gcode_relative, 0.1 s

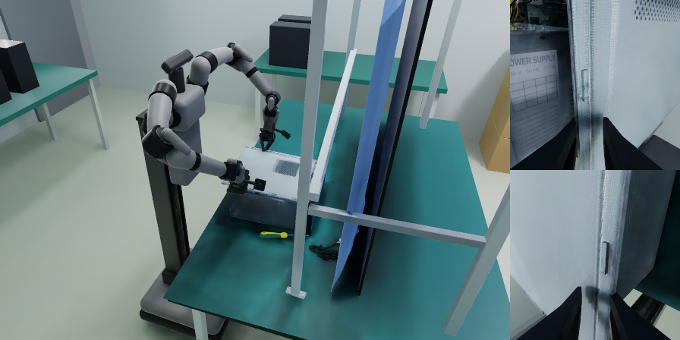R 281 -46 211, -4 67 -75, 5 -74 -67, 21. L 262 264 207, 6 -70 -71, 7 -71 70, 20. Camera 774 -1207 1153, -29 77 -56, 93 36 0

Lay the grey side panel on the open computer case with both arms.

T1 G91 G1 X1.9 Y5.7 Z0.0 A0.0 B0.0 C0.0 S14.9
T2 G91 G1 X1.8 Y6.0 Z-0.7 A0.1 B0.0 C0.2 S15.2
